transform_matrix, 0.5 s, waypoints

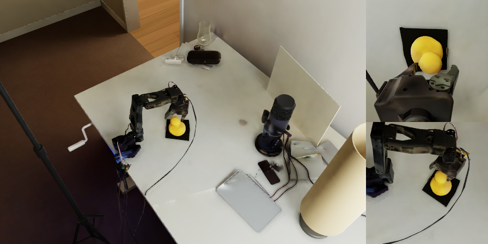R 204 -15 61, 0 -1 -100, -78 63 -1, 55. Camera -221 -714 1097, 33 51 -79, 84 -54 1
matrix: -0.629 -0.778 0.004 0.204 -0.778 0.629 -0.008 -0.015 0.004 -0.008 -1.000 0.061; gripper: 0.055

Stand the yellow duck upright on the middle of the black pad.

matrix: -0.420 -0.900 0.116 0.188 -0.906 0.424 0.012 0.041 -0.059 -0.100 -0.993 0.116; gripper: 0.059
